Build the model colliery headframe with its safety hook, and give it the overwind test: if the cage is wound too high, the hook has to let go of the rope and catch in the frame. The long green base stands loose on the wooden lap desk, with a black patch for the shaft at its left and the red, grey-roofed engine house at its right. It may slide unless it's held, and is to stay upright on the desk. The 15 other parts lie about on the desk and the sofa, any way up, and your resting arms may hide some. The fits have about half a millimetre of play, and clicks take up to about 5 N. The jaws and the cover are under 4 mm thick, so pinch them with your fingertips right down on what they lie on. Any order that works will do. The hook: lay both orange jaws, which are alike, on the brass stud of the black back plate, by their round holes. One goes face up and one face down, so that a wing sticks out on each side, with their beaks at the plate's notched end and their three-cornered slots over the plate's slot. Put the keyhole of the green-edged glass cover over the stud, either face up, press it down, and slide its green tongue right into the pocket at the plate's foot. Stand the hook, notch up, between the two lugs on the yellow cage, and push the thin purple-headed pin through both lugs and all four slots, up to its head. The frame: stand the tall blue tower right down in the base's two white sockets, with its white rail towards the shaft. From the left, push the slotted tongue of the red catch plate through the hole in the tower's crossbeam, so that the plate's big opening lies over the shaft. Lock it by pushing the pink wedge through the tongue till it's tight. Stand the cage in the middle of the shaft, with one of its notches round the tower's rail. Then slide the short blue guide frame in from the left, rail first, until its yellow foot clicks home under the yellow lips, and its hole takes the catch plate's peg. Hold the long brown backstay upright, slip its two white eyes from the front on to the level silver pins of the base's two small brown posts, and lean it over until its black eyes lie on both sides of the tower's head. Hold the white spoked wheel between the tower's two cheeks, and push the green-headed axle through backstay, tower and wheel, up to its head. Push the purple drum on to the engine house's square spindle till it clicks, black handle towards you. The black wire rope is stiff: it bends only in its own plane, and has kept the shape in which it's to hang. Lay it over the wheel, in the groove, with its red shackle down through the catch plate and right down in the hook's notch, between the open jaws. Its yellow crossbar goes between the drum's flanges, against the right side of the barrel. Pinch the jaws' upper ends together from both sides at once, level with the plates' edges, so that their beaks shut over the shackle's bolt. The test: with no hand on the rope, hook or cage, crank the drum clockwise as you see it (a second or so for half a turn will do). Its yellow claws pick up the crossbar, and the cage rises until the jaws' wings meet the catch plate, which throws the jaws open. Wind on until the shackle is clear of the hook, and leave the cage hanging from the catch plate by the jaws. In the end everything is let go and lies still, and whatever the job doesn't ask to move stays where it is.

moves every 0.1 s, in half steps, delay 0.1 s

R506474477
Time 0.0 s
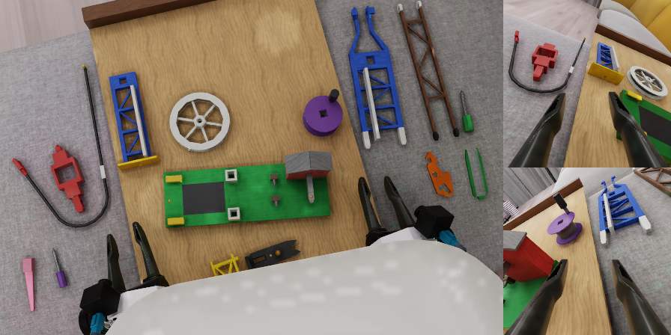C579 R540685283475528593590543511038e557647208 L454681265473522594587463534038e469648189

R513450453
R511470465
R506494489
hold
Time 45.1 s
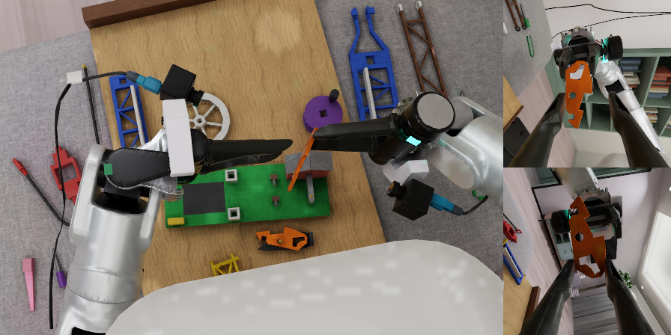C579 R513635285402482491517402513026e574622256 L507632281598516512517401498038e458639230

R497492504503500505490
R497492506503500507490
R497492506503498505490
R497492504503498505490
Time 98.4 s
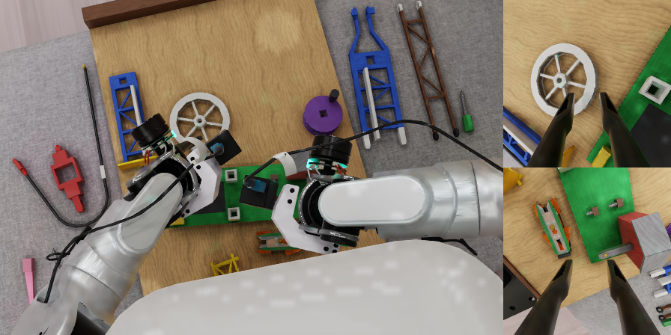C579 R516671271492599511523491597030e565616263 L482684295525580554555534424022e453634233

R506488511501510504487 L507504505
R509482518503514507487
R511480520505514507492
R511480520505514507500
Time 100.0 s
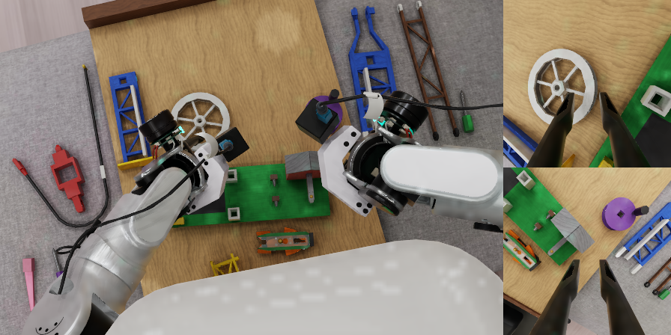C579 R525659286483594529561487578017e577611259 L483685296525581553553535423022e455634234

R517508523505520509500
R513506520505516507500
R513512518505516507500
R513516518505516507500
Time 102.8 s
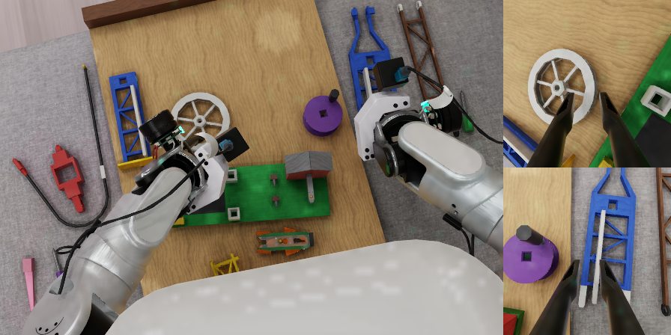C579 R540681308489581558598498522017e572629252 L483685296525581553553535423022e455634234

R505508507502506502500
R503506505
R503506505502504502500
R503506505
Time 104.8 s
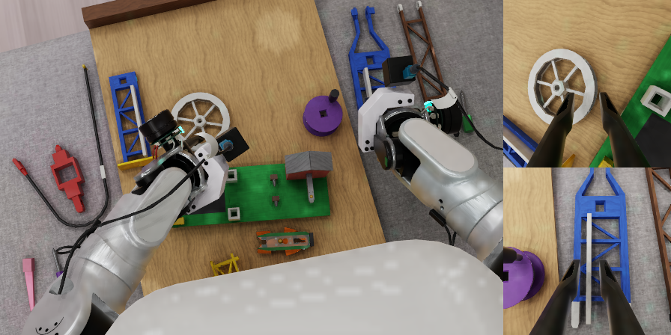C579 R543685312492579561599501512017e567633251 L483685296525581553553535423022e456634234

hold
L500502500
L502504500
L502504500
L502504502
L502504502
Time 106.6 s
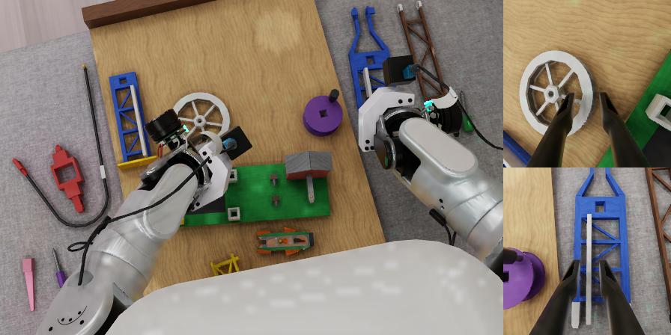C579 R543685312492579561599501512017e567633251 L484688297524581553553535423022e461633237

L502504502
L502504502
L500502500500498500478
L500500500500498500478
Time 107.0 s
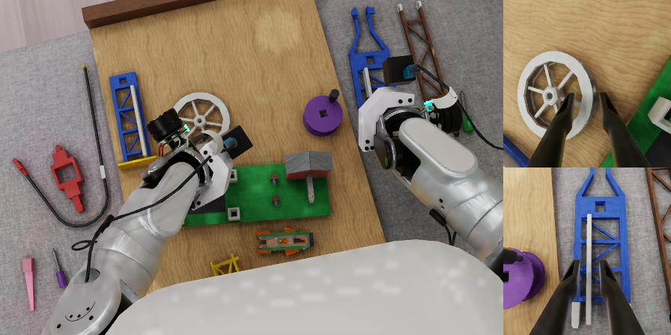C579 R543685312492579561599501512017e567633251 L484689297524581553553535423016e462633237

L498502500498498500490
L498502500498500500491
L500502500500500500491
L500502498
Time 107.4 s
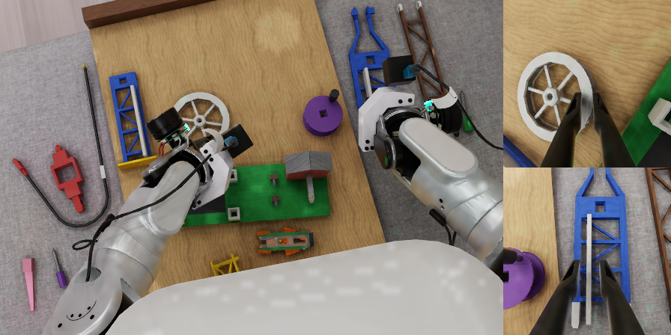C579 R543685312492579561599501512017e567633251 L485689298524581553554534423009e463633237

hold
hold
hold
hold
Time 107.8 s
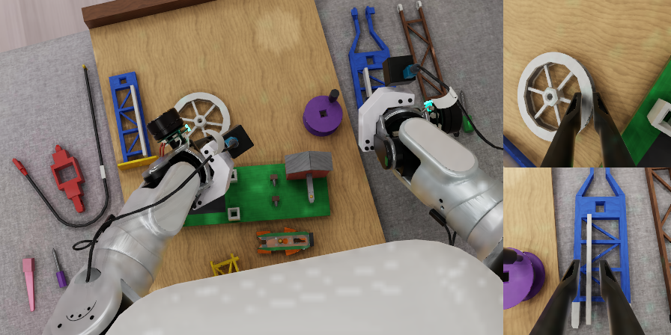C579 R543685312492579561599501512017e567633251 L485689298524581553554534423009e462633237

L498486500
L498472500
L497440491500496500491
L495416481500492500491
L492402471502488498491
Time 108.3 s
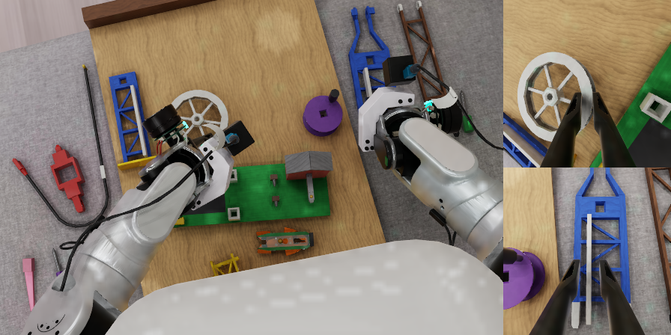C579 R543685312492579561599501512017e567633251 L484680296522582553555534424009e455633234

L491402464502486498491
L488424446502488498491
L484442431502488498491
L488472446500490500491
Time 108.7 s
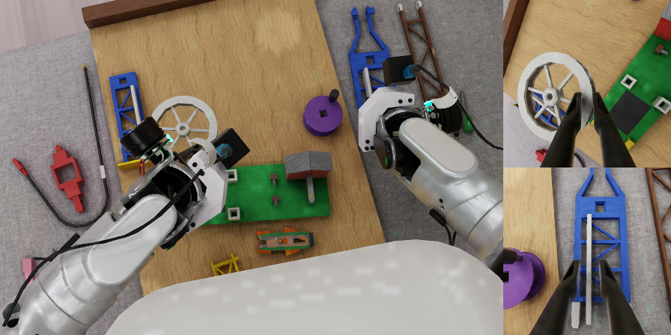C579 R543685312492579561599501512017e567633251 L482663286518581555562534430009e443632228

L493490467
L494496473500496500491
L494496473
L494496473502496498491
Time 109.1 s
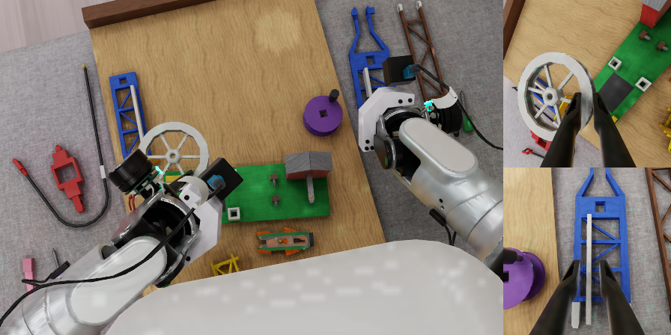C579 R543685312492579561599501512017e567633251 L480661278515582556565534432009e438632223

L494498473
L494498471500496500491
L495496477
L495498477500498500491
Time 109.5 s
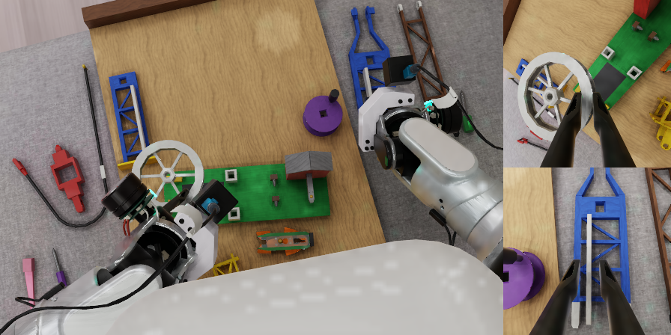C579 R543685312492579561599501512017e567633251 L479660273514581556567534434009e436632219

L494500475502496500491
L494500471
L494500471500496500491
L494500471
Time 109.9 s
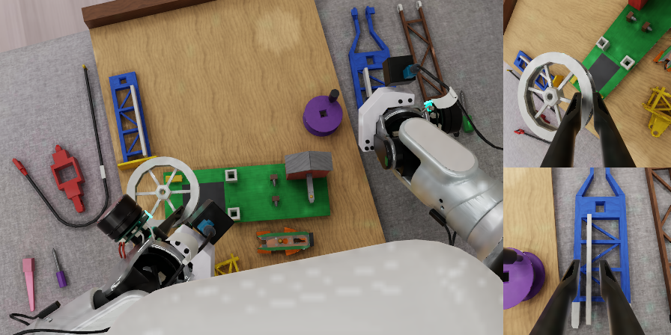C579 R543685312492579561599501512017e567633251 L478660267512581557569535436009e434632215

L496500471500496500491
L494498471
L495498477
L495506479500496500491
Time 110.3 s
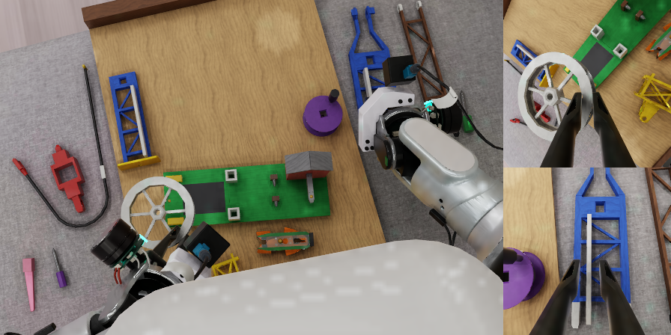C579 R543685312492579561599501512017e567633251 L477660262511581557570534438009e432631211

L497512477
L498514475500496498491
L496514475500496498491
L496514475500496500491e492492487
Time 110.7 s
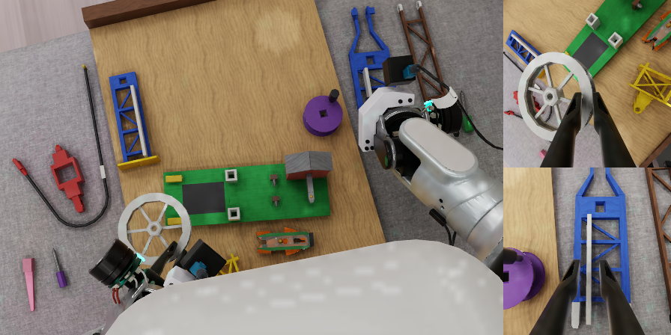C579 R543685312492579561599501512017e567633251 L476663257509581558572534440009e431631208

L496512475500496500491e494494487
L498506486
L500514488500496500491
L498522490
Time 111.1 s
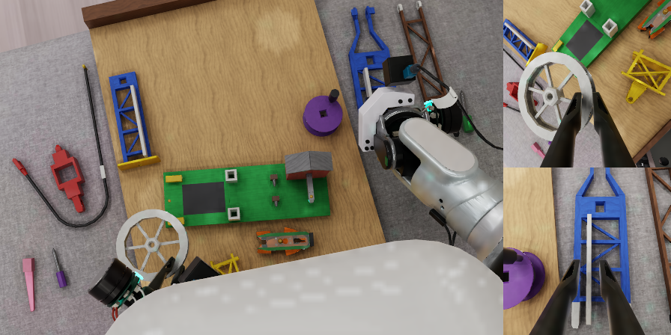C579 R543685312492579561599501512017e567633251 L475666253507581558574534442009e430630205

L500526488500496498491
L498526490
L500526490500496500491
L498524490
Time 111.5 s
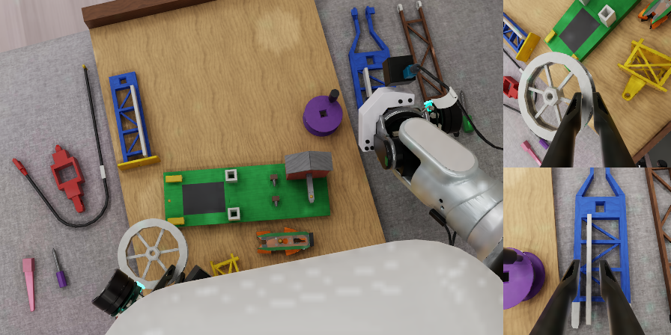C579 R543685312492579561599501512017e567633251 L474671251506581558576534444009e431631202

L500524488500496498491
L499518492e511512479
L501518494e513514480
L501520494500496500491
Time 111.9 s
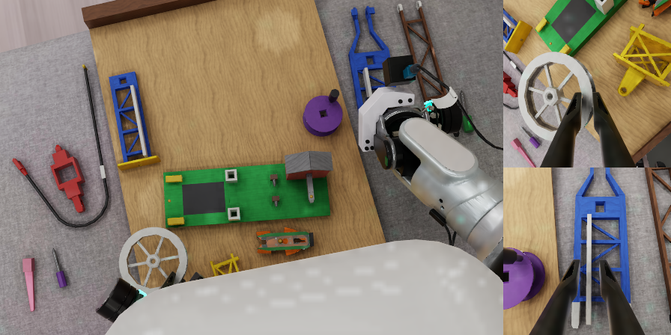C579 R543685312492579561599501512017e567633251 L474676249505581558577534446009e432633199

L499520494
L501518494
L501516496500498500491
L501514496
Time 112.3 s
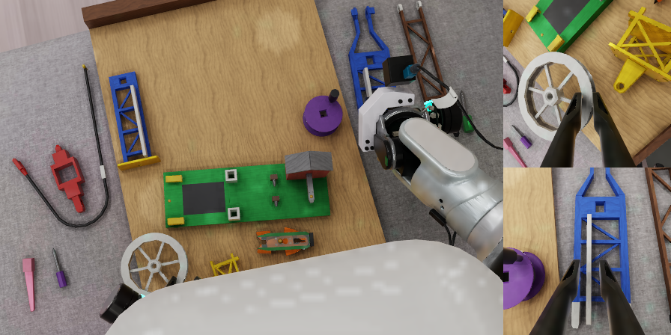C579 R543685312492579561599501512017e567633251 L473680247503581558578534447009e434634197

L501514496500498498491
L501512496e513508484
L500510498500498500491e513510482
L500510498
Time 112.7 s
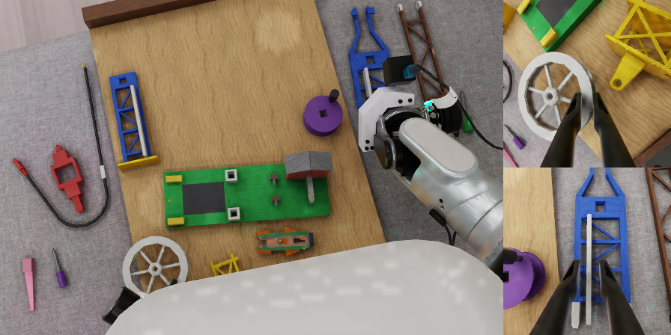C579 R543685312492579561599501512017e567633251 L473683246503582558578534448009e436636196

L500508498502498498491
L500506498
L500506500
L502504502
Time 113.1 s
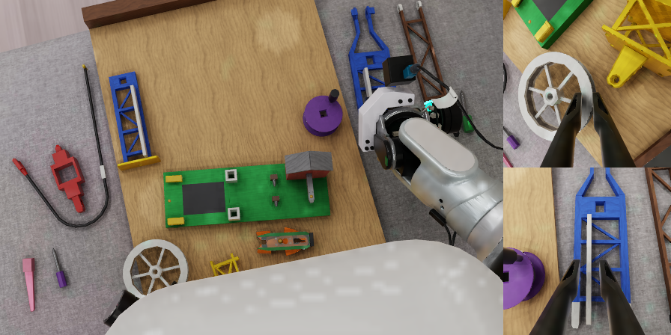C579 R543685312492579561599501512017e567633251 L473685246502581558579534449009e437636194

L502504500
L502504500
L502504500
L502504500e510506489
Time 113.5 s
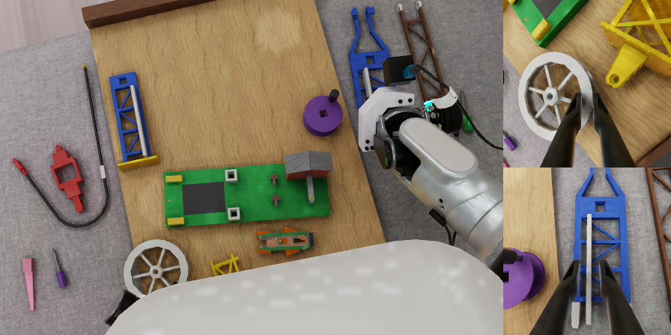C579 R543685312492579561599501512017e567633251 L473686246502581558579534449009e437637194

L502504500e510506489
L500504500
L500504502
hold
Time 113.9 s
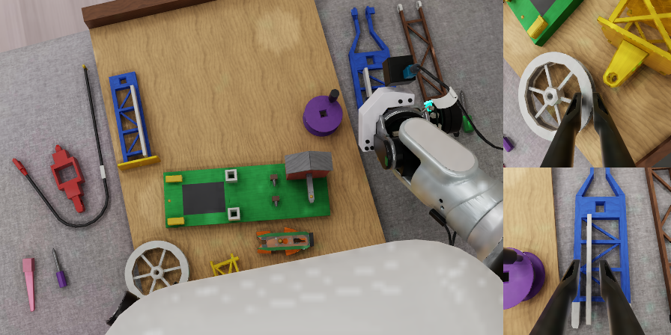C579 R543685312492579561599501512017e567633251 L473688246502581558579534449009e438638193

L502502502
L502504502
L502504502
L502502502
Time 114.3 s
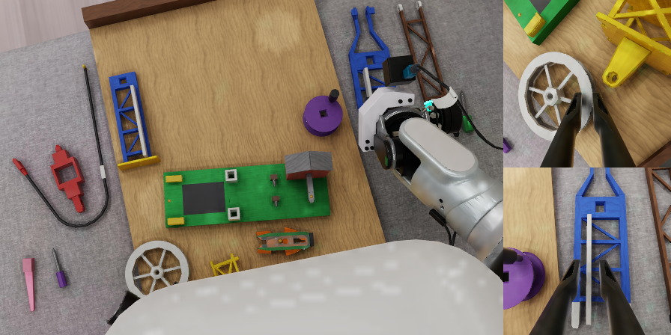C579 R543685312492579561599501512017e567633251 L473689246502581558579534449009e439638193

hold
hold
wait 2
R502500488 L502500500500498500514
R502500476 L502500500500498500509
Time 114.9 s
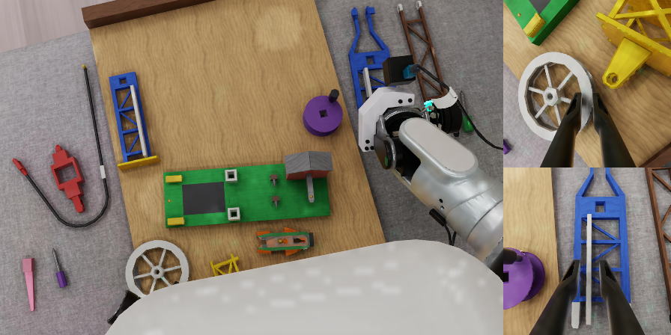C579 R542685312491579561599501512017e568633250 L473689246502581558579534449010e439638193

R506502473 L500500500500500500506
R504502484
R503500496
L501490496
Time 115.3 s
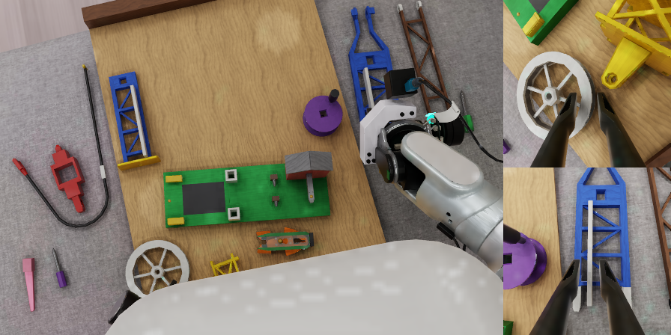C579 R543685308491579561599501512017e571633248 L473689246502581558579534449018e439638193

L499482492
L497478491502500498500
L495474495503500496500
L493472495505500497500
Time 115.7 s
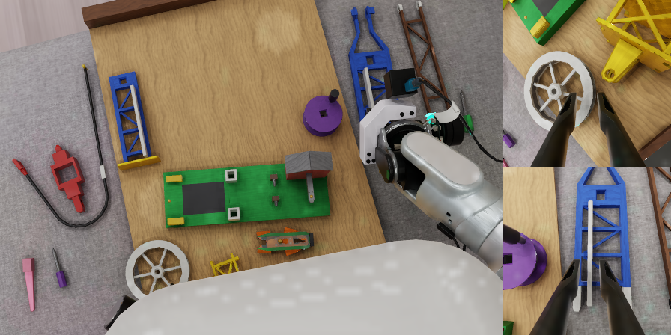C579 R543685308492579561599501512017e571633248 L473685244503581559579534449018e437636192

L493478495503500496500
L489482504505500493500
L486482514510500489500e490486488
Re497508491 L483480516510500487500e490484488
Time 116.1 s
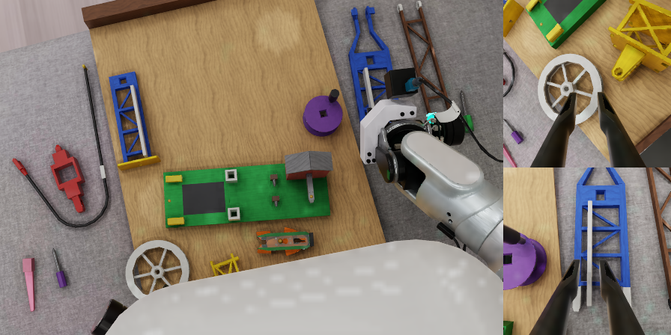C579 R543685308492579561599501512017e571634248 L471681245507578562581532451018e434633191

Re497510491 L484482512510500487500
R497504495 L489488508507500493500
L488488510505500491500
L486484514508500487500
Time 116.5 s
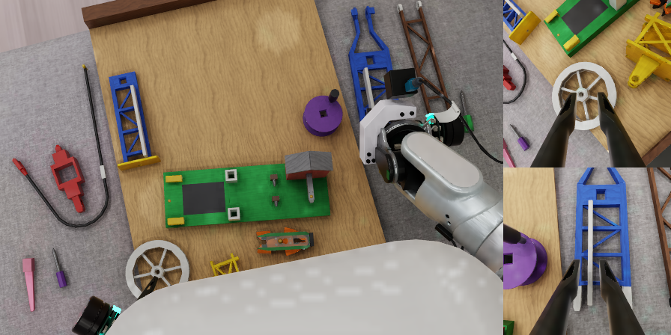C579 R543685308491579561599502512017e570634247 L469677247513573567583528452018e432630189

L482482515510500487500
L482482515510502487500
L486488510507502493500
L486488510507500493500
